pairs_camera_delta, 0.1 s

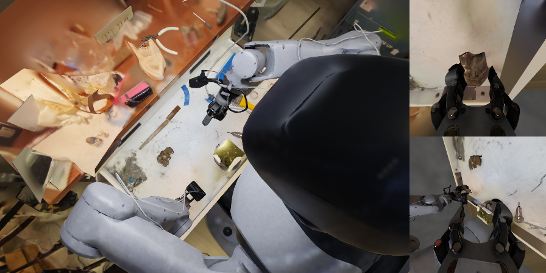R 18 -58 913, -47 64 61, 48 -39 79, 67. L -92 289 1022, 1 17 99, 69 71 -13, 48. Camera 1073, 0 -18 -98

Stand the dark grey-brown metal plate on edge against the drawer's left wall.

R: rotation rx=+0.0 ry=+0.0 rz=+0.1 grip=+1 | L: position x=-14 y=+0 z=-1 rotation rx=-0.4 ry=-0.6 rz=-1.3 grip=-43
